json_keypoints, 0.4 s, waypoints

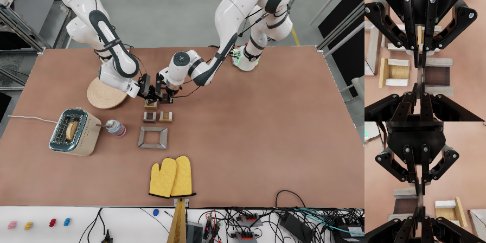R 378 -122 133, 2 70 -71, 100 -3 0, 9. L 379 -67 132, -1 -25 -97, -100 0 1, 9. Camera 828 28 931, -35 -1 -94, 0 100 -1
{"right": {"points": [375.1, -206.2, 218.9, 362.9, -121.7, 133.3, 392.3, -122.6, 133.2]}, "left": {"points": [380.3, -36.0, 248.1, 364.0, -66.5, 132.2, 393.2, -66.6, 131.9]}}

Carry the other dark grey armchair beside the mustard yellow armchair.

{"right": {"points": [382.1, -203.9, 203.2, 372.2, -119.3, 118.1, 392.4, -119.4, 118.1]}, "left": {"points": [384.6, -33.6, 226.2, 374.0, -63.8, 110.1, 394.0, -63.8, 110.0]}}
